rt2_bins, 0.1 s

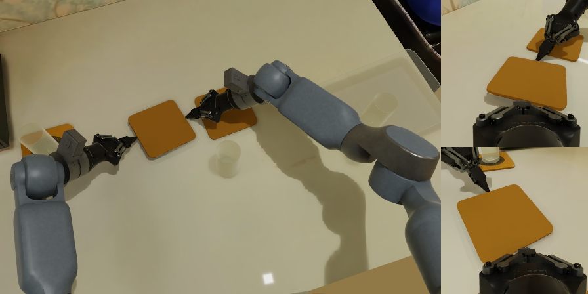R 632 76 8, 16 74 -65, 98 -21 1, 0. L 581 228 36, 46 -61 -65, -80 -60 -1, 0. Camera 128 82 976, 38 -8 -92, -20 -98 0

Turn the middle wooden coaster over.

0 129 126 128 119 130 129 255 130 124 138 127 127 128 255
